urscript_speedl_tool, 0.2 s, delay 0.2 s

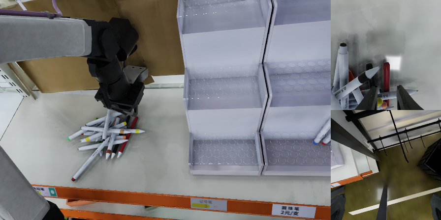R 415 248 66, 16 89 42, 92 2 -39, 90. L -181 501 359, 1 100 1, 94 0 -33, 19. Camera 550, -14 81 57, 98 18 0

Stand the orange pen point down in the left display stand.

speedl(in_tool([0.000, 0.000, 0.000, 0.00, 0.00, 0.00]), a=5) # right
rq_move(0) # right
speedl(in_tool([-0.001, -0.001, 0.032, 0.00, 0.00, 0.00]), a=5) # left
rq_move(202) # left
